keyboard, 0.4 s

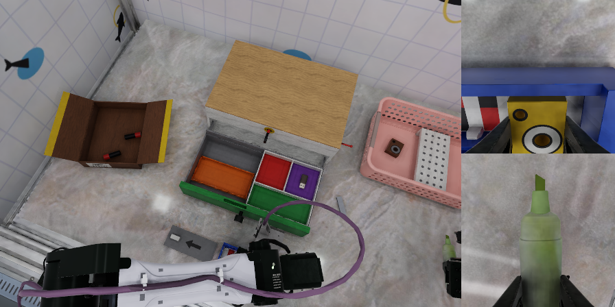R 469 672 16, 15 94 30, 99 -13 -10, 24. L 52 716 12, 2 100 5, 93 0 -36, 33. Camera 753, 0 92 38, 100 0 0

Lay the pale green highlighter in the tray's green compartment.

R> x11 L> r1 s2 x12
